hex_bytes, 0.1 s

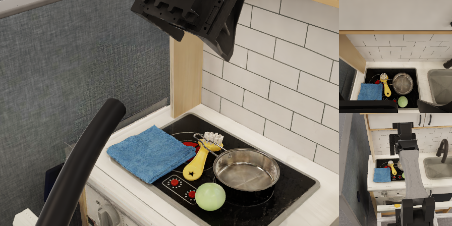R 36 251 528, 53 67 52, 71 -1 -71, 74. Camera 502, 0 55 83, 100 0 0

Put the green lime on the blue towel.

75E81C8367FC7F1804000
